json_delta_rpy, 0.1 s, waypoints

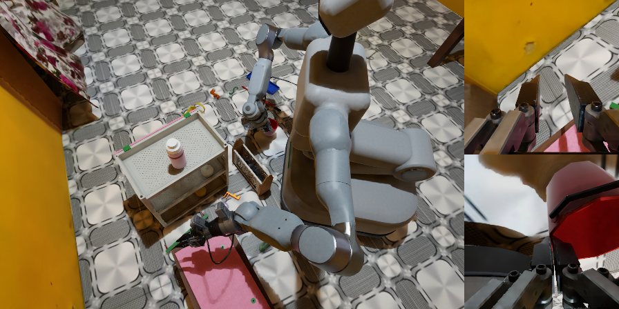R 135 -212 108, -43 -28 -85, 34 -93 13, 3. L 443 545 353, 82 39 -41, 17 -86 -49, 23. Camera 208 707 1366, 9 -49 -87, -98 -18 0

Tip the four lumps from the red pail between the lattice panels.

{"right": {"position": {"x": 0.9, "y": -2.1, "z": -7.9}, "rotation": {"roll": -0.1, "pitch": 0.0, "yaw": -0.1}, "grip": 0.00}, "left": {"position": {"x": 0.2, "y": 0.6, "z": 0.1}, "rotation": {"roll": 0.1, "pitch": -0.2, "yaw": 0.1}}}
